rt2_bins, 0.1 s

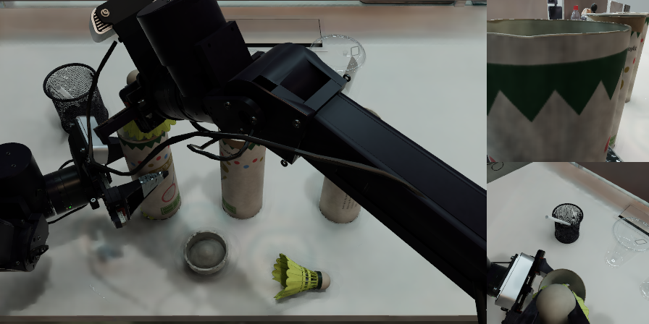R 405 135 290, 60 58 -55, 70 -71 2, 16. L 431 151 118, 47 -88 -4, -88 -47 -1, 65. Camera -4 9 702, 59 1 -81, 1 -100 -1

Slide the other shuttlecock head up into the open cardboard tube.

0 133 129 122 130 128 128 255 128 128 128 128 128 128 184
